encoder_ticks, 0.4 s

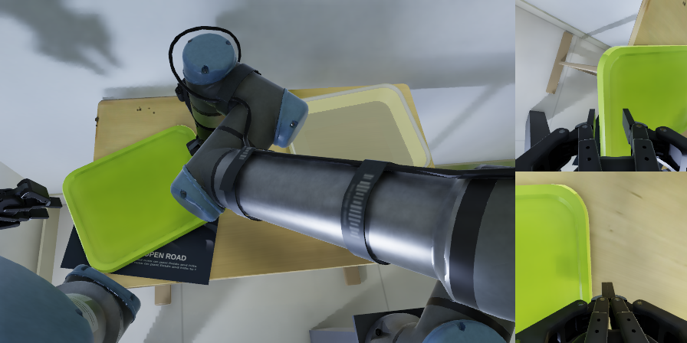R joints -39 -108 -114 -48 90 29, 431 12 41, 0 -1 -100, 37 -93 1, 1. L joints -36 -77 -144 -65 65 35, 330 346 63, 19 -46 -87, 33 -80 50, 34. Camera 82 4 753, 39 -9 -92, -10 -99 5
1602,822,748,1501,3071,2373,1,1643,1167,409,1305,2789,2447,34

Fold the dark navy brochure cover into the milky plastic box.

1664,935,607,1530,3073,2679,28,1643,1167,409,1305,2789,2447,34
